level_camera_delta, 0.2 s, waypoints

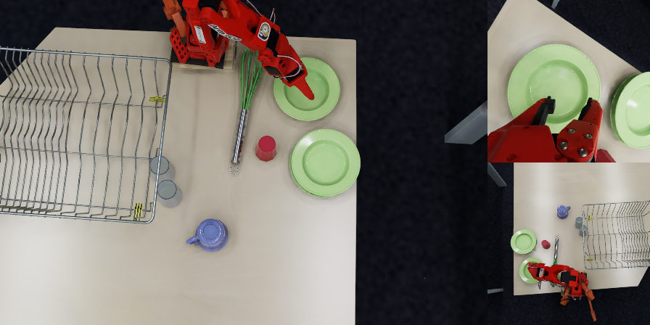R 119 1211 414, 41 90 -12, 41 -31 -86, 34. Camera 1262, 1 98 22, 100 -1 0

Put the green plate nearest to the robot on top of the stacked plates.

R475503541503488499505
